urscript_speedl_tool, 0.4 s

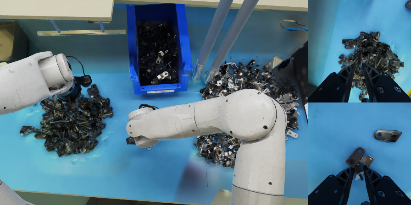R -23 958 132, 1 100 0, 97 -1 26, 22. L -282 866 275, -1 100 1, 36 1 -93, 18. Camera 974, 0 96 29, 100 0 0

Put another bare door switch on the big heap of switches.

speedl(in_tool([-0.002, 0.003, -0.082, 0.01, 0.00, -0.04]), a=5) # right
rq_move(218) # right
speedl(in_tool([0.000, 0.000, 0.000, 0.00, 0.00, 0.00]), a=5) # left
rq_move(198) # left
